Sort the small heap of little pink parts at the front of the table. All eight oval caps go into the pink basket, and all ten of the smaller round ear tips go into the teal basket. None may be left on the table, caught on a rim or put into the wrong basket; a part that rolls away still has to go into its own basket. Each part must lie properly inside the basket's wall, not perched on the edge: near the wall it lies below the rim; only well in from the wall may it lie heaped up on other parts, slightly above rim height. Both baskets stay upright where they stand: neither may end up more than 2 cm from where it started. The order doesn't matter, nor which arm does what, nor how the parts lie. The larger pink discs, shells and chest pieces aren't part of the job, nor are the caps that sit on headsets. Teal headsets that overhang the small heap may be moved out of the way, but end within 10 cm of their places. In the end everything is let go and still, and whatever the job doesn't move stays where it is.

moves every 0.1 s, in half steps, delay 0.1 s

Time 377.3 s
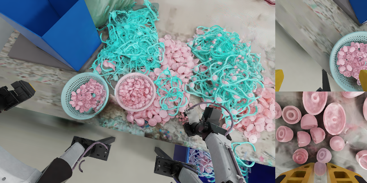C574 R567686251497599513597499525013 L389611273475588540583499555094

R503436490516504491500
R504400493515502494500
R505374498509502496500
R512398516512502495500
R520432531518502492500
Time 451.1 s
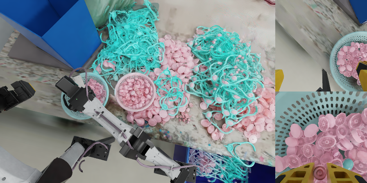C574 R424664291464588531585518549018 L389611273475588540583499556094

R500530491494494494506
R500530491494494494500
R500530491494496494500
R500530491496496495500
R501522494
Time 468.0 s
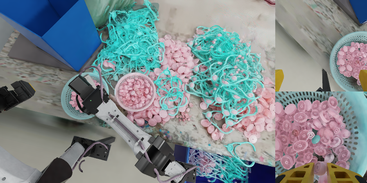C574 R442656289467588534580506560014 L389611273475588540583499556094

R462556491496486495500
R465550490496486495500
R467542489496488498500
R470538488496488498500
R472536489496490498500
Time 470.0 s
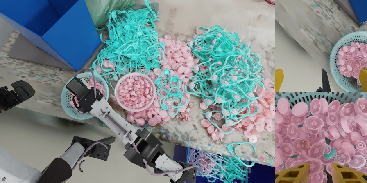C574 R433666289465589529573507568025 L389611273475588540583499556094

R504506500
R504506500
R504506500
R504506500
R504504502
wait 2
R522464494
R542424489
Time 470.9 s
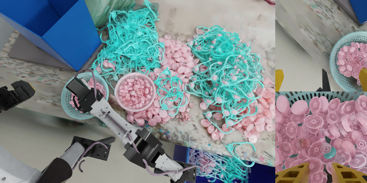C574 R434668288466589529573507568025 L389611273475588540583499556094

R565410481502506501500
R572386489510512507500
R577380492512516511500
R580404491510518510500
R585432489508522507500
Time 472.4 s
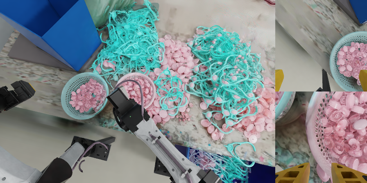C574 R484657274479592533590505544025 L389611273475588540583499556094

R592470486511524501500
R592472486511524501500
R592474486511524501500
R592476486511524501500
R593478484509524500500
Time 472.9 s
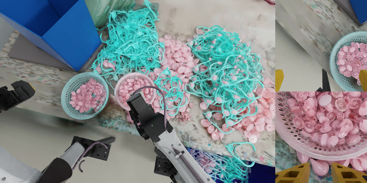C574 R500656270483592536594504533025 L389611273475588540583499556094

R593480484508522498500
R592482482508522498500
R594484478506520497500
R594484478506518497500
R592486477506516497500
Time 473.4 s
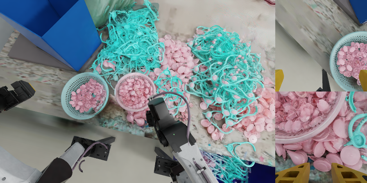C574 R518656266490591539598503518025 L389611273475588540583499556094

R589488475506516497500
R585490473504514497500
R582494474505512498500
R582500474505512498500
R579502472504512497500
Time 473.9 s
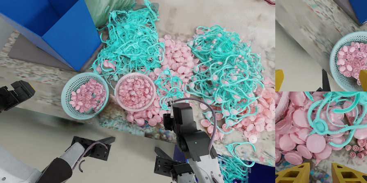C574 R538656262498591541600501503025 L389611273475588540583499556094

R571518477504510497500
R564532478504510497500
R559542480504510497500
R541548488504510497500
R525550495505508498500
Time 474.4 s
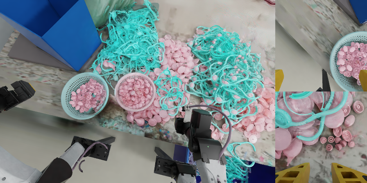C574 R553664258504591541600500490025 L389611273475588540583499556094

R514548496504508497500
R512544495501510498500
R510532494501510498500
R508524498501508498500
R510518499501508498500
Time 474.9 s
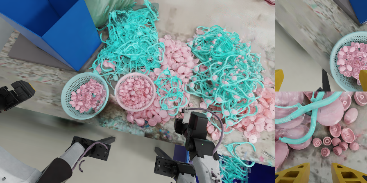C574 R554675257505591542599500488025 L389611273475588540583499556094

R509516500501508498500
R510512499501506498500
R509512500501506498500
R509510500504506497500
R507512499503506499500
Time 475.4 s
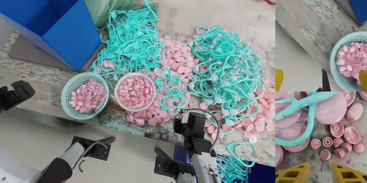C574 R555680257505591542599500487025 L389611273475588540583499556094

R508506498501506498500
R507500499501506498500
R508496502504506497500
R508494502504506497500
R509494500501506498500
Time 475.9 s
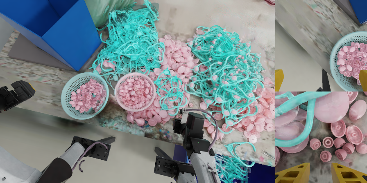C574 R555681257505591542599500487025 L389611273475588540583499556094

R509494500501506498500
R508494502504506497500
R506494501
R504494500
R502496501
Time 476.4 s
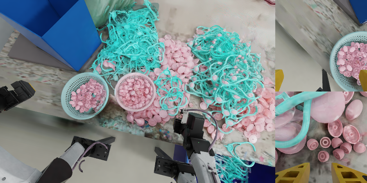C574 R556681257507590542599499484025 L389611273475588540583499556094

hold
hold
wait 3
R501510503496498500500
R501516503493498501500
R502518501493498501500
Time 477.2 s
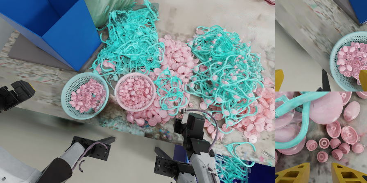C574 R556681257507591541599499484025 L389611273475588540583499556094

R503516504
R501516507496498500500
R500520504493498501500
R499520506493498501500
R500516512
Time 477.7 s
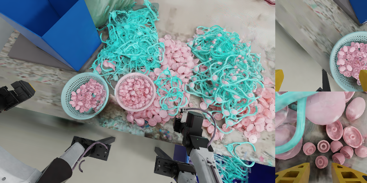C574 R556684258507592540599499484025 L389611273475588540583499556094

R501510510
R501506507
R501502507
R501500507
R500500504
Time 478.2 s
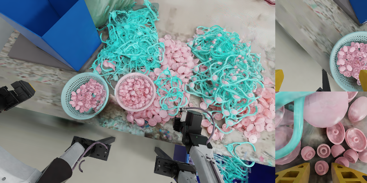C574 R556686259507592539599499484025 L389611273475588540583499556094

R500500504
R500500504
R500500504
hold
R499500502500498500483
R499500502500498500483
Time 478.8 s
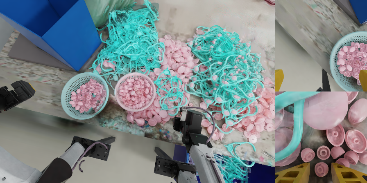C574 R556686259507592539599499484021 L389611273475588540583499556094

R497500501500498500493
R497500501500498500495
R497500501502498501495
R498500499500500500495
R497484501507500499504
R498468504513500498500
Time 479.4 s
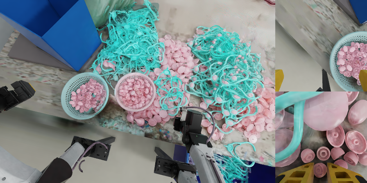C574 R556686260507592539599499484014 L389611273475588540583499556094

R496450486514500499500
R495442468512500500500
R497410476509500500500
R498382492507500499500
R500398516512500500500
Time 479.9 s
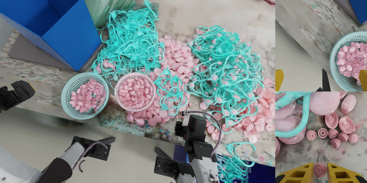C574 R555673253507592538599498485014 L389611273475588540583499556094

R503432524517500498500
R500476509507500499500
R497488501
R499488502
R499488502
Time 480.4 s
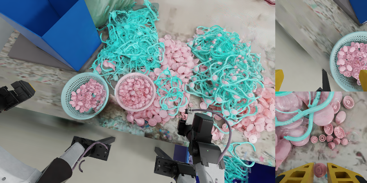C574 R556667256508590543599498485014 L389611273475588540583499556094

R500486504
R500488504
R500492504
hold
hold
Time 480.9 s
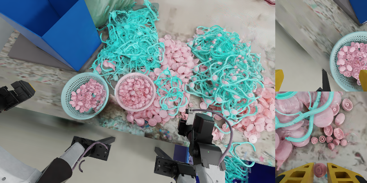C574 R556665256508589545599498485014 L389611273475588540583499556094

hold
R466472511500496504500
R432446520499492506500
R415444531502490505500
R419464531500496504500
R429484523495500504500
R430496524494502503500
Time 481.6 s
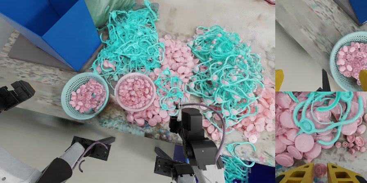C574 R541655261500589546600502496014 L389611273475588540583499556094

R428500524496502503500
R425504525496500503500
R426506528496500503500
R424504531498500504500
R424506531498500504500
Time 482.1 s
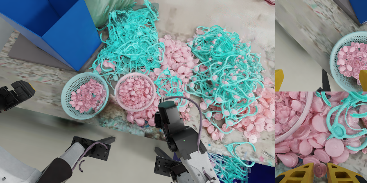C574 R524654265495590542600505501014 L389611273475588540583499556094

R422506530501498503500
R422506530501498503500
R420506530499496502500
R420508530499496502500
R418508530499496502500
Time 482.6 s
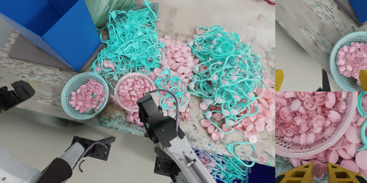C574 R505654271488591541599509508014 L389611273475588540583499556094

R418510529499496502500
R418510529499496502500
R418510529498494504500
R418510530498494504500
R414512528498494504500
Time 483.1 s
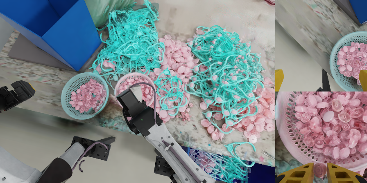C574 R488654278484590540598512513014 L389611273475588540583499556094

R411514525496492503500
R412516520496490503500
R414518519494490503500
R415520518494490503500
R413522519494490503500
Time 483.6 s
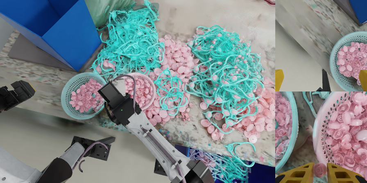C574 R470653284478589539597516520014 L389611273475588540583499556094

R411524518493490501500
R411524518493490501500
R411524518494490503500
R411524518494490503500
R412526516494490503500
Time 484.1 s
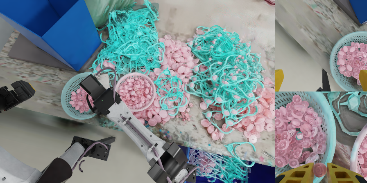C574 R452653290472589536595519526014 L389611273475588540583499556094

R409530517494488503500
R412542516493488501500
R417550514493488501500
R426554510495490502500
R440552506496490500500
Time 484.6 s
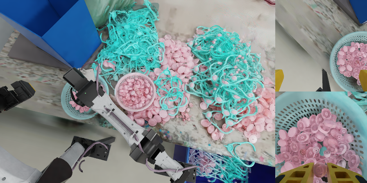C574 R436655295467589533592523531014 L389611273475588540583499556094

R454552500496492500500
R463554501496492500500
R472556496495494497500
R478554495496494495500
R479552493494494494500
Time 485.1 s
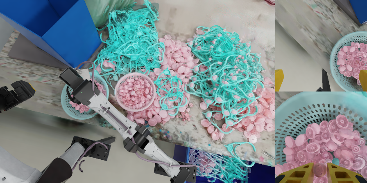C574 R430659297464588532591525533014 L389611273475588540583499556094

R479550493494494494500
R478548495494494494500
R477548497497494494500
R481548494497494496500
R484544491497496496500
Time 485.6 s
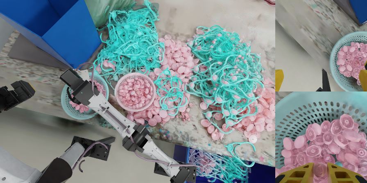C574 R428662297464588532591525533014 L389611273475588540583499556094

R488540493497496496500
R489536494497496496500
R489536494497496496500
R489536494497496496500
R489536494497496496500
R492532493497496496500
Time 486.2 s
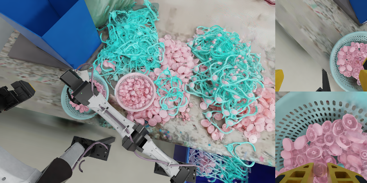C574 R427665297464588531591525534014 L389611273475588540583499556094

R494520494
R497506496
hold
hold
hold
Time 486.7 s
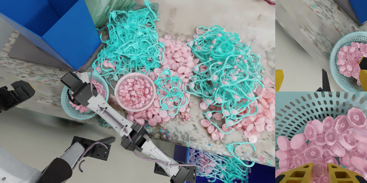C574 R426667296465589530590524535014 L389611273475588540583499556094

R500500500500500500514
R500500500500500500512
R502500501500500500507
hold
hold
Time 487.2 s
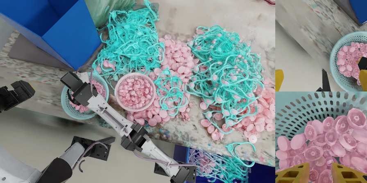C574 R426667296464589530590524535026 L389611273475588540583499556094

hold
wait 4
R523462495500500500495
R545424488500500500495
R566412479500504500500
R575396479507508504500
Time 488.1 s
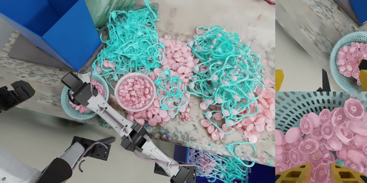C574 R429668293468591526591522535021 L389611273475588540583499556094

R587392481509514505500
R594414485508516502500
R598450487505520498500
R601472486505522496500
R601474486505524496500
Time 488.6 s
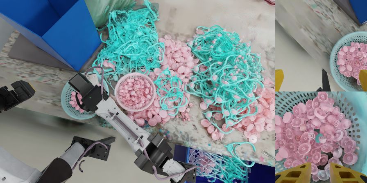C574 R444656288469590529592522531021 L389611273475588540583499556094

R601470486506524497500
R599466485507524499500
R601468486507524499500
R602472485506526497500
R601476486506526497500
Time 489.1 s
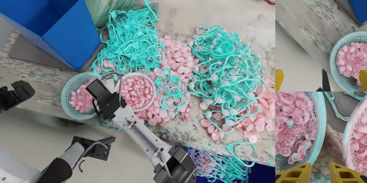C574 R463656282475591532596518522021 L389611273475588540583499556094

R599478485508524498500
R600478484508524498500
R600480484506524497500
R600480484506524497500
R600484484506524497500
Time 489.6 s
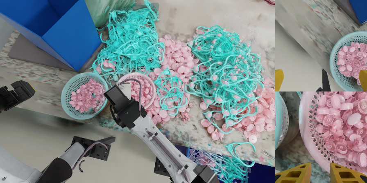C574 R483655277482592535598515510021 L389611273475588540583499556094

R598486483507524495500
R598486483507524495500
R599488481507524495500
R600488479507524495500
R598490478506522494500
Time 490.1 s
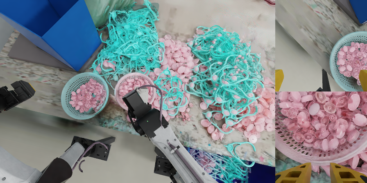C574 R500654272489592538599513498021 L389611273475588540583499556094

R599492477506522494500
R600496475504520493500
R602496471502518492500
R600498470503518490500
R598498471503516490500
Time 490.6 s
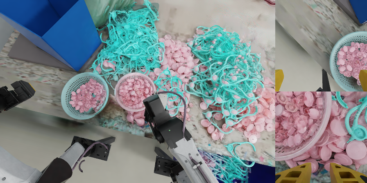C574 R517654269495592540598511486021 L389611273475588540583499556094

R596500470501516489500
R597500468501516489500
R595502467500514491500
R595504467500514491500
R591508467500512491500
